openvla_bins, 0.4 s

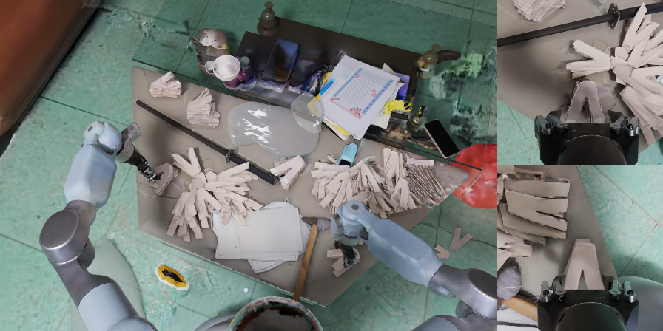R 311 309 1363, 7 56 83, 29 78 -55, 65. L -336 17 1425, 26 32 91, 63 66 -42, 85. Camera 1409, 0 -42 -91

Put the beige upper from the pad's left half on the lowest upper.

131 132 138 129 128 127 120 127 128 128 128 128 128 209
